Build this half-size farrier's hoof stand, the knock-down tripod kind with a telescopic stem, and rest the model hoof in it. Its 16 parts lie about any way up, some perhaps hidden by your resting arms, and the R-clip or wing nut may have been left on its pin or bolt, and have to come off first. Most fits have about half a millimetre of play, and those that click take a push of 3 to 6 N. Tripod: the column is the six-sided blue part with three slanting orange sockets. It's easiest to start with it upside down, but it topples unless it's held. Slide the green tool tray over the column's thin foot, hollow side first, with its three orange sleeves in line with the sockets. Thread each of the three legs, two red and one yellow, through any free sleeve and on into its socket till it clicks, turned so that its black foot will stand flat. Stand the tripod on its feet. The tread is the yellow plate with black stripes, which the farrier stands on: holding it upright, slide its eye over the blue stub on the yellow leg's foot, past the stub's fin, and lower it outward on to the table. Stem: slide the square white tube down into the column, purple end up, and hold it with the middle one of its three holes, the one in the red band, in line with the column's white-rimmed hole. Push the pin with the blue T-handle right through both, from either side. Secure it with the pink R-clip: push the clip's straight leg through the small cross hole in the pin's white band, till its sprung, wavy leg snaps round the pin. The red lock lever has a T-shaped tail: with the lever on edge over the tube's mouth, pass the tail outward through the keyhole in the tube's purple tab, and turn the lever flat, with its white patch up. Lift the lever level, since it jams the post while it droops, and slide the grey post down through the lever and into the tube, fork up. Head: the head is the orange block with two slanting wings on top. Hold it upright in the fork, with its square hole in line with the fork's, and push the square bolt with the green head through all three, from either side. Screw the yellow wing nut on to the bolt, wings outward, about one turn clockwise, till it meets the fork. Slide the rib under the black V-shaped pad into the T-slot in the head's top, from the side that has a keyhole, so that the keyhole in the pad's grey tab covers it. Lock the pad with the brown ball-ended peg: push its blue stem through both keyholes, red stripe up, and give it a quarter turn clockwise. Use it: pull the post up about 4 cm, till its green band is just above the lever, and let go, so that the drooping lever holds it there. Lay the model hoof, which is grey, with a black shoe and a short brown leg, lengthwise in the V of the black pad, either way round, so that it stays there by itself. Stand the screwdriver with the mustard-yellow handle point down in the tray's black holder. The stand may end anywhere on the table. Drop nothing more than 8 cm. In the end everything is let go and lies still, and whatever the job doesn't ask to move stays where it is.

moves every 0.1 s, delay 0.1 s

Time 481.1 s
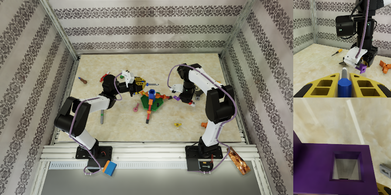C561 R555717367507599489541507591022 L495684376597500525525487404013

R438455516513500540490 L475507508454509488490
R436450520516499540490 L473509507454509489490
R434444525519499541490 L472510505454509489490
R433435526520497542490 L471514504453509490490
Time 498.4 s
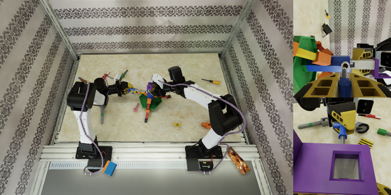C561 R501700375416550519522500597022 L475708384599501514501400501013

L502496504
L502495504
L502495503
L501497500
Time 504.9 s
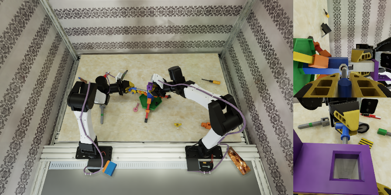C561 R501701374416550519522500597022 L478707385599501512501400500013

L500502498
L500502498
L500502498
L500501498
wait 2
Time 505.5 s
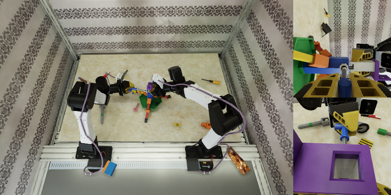C561 R501700374416550519522500597022 L478707384599501512501400501013

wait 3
L501501500
L502501500
L503501500
L504501500
L505501500
L505501499
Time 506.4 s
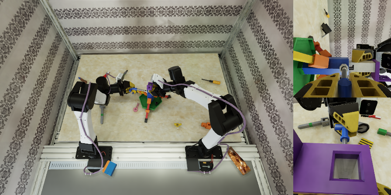C561 R501700374416550519522500597022 L478707384599501512501400501013

L505501499499500500490
L506501499
L505500499
L505500499
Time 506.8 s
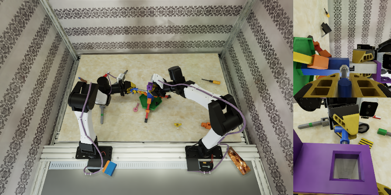C561 R501700374416550519522500597022 L480707384599501512501400501013

L504500499
L505500499
L505500499
L505500499
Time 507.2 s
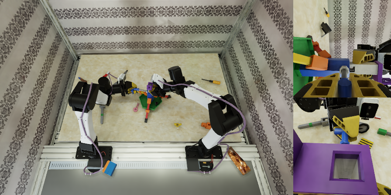C561 R501701374416550519522500597022 L481707383599501512501400501013

L504500500
hold
hold
hold
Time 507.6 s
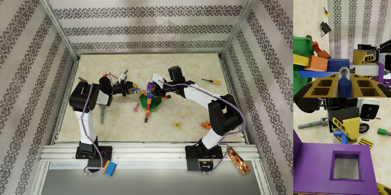C561 R501701374416550519522500597022 L483707383599501512501400501013

hold
L501500500
L503500500501500500490
L505500499
L506500499
L506500499
L506500499
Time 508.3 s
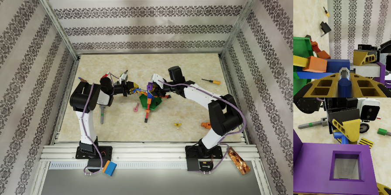C561 R501701374416550519522500597022 L484707383599501512501400502013

L507500499
L508500499
L509500499
L509500499
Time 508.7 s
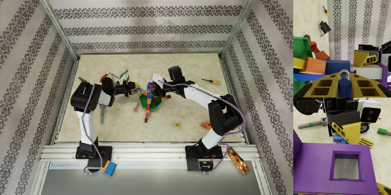C561 R501701374416550519522500597022 L487707382599501512501400502013

L509499499
L509499499
L509499499
L509499499
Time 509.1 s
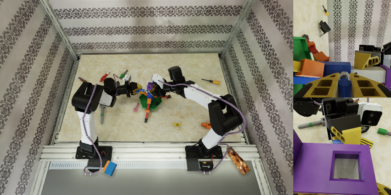C561 R501701374416550519522500597022 L490707382599501512501400502013

L506500499
L506499499
L506499499
L506499499
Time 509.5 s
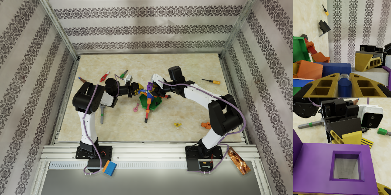C561 R501701374416550519522500597022 L492707381599501513501400502013

L505500499501500499490
L503500500
L502499500
hold
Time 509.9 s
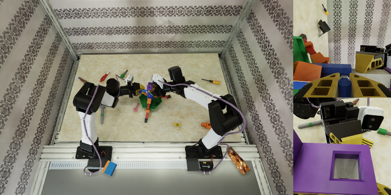C561 R501701374416550519522500597022 L493707381599502513501400502013

hold
R500500500501500500532 L501499500502500499532
R500500500501500500532 L501499500502500499532
R500500500501500500525 L501500500502500500523
L500501501
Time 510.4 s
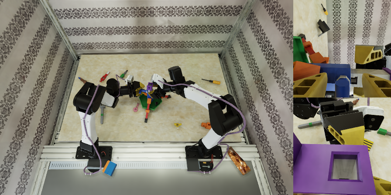C561 R501701374416550519522500597052 L493707380599501513501400502043

L499502501
L499502501
R504498499 L495502501
R507496498 L491502500
R518491496 L479502499
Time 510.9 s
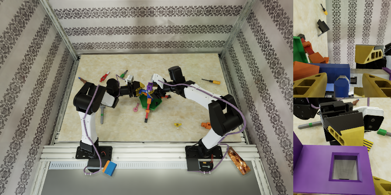C561 R501700374416550520522499597053 L493707380599501513501400502043

R528490493 L468502496
R540493486498500497500 L453501502501496500500
R546499478496499495500 L447497505502495500500
R552509468496499492500 L445494511503492500500
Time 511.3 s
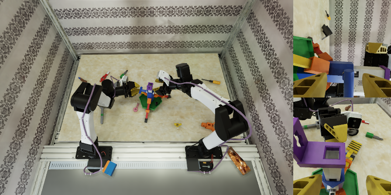C561 R510692376416547527526492596053 L483709383598502519501400504043

R556518461495499490500 L444492516503490500500
R557524453495499489500 L456491513503492500500
R556525448495498490500 L469492508503495500500
R547527444494497490500 L486493500
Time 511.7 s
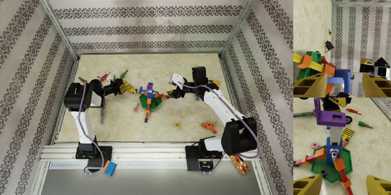C561 R529690369422552534530484594053 L466709390594502534500400504043

R538527443492495490500 L494493496503503500500
R517527448488491488500 L497493495502503500500
R503527454484488486500 L497494495502503500500
R486527462480484481500 L497494495501503500500
